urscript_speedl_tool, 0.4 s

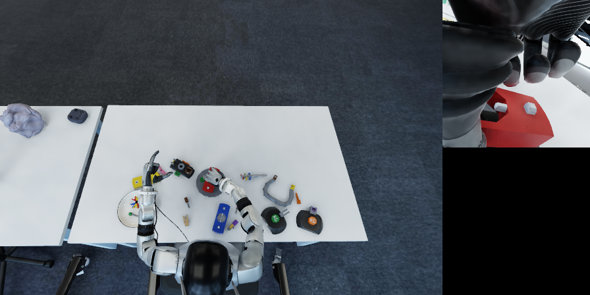R -24 1076 399, -17 98 7, -87 -18 45, 54, tips -36 61 134, -35 130 131, -32 75 77, -47 78 73, -57 81 60. L -216 843 376, 85 -3 52, -46 -52 72, 85, tips 4 49 135, 0 152 125, 14 81 76, 29 84 75, 42 84 66. Camera 1121, 2 88 48, 100 -2 0

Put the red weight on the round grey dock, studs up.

speedl(in_tool([-0.001, 0.000, 0.001, 0.00, 0.00, 0.00]), a=5) # right
rq_move(226) # right
set_thumb([0.000, 0.000, 0.000]) # right
set_index([0.000, 0.000, 0.000]) # right
set_middle([0.000, 0.000, 0.000]) # right
set_ring([0.000, 0.000, 0.000]) # right
set_little([0.000, 0.000, 0.000]) # right
speedl(in_tool([0.000, 0.000, 0.000, 0.00, 0.00, 0.00]), a=5) # left
rq_move(0) # left
set_thumb([0.000, 0.000, 0.000]) # left
set_index([0.000, 0.000, 0.000]) # left
set_middle([0.000, 0.000, 0.000]) # left
set_ring([0.000, 0.000, 0.000]) # left
set_little([0.000, 0.000, 0.000]) # left
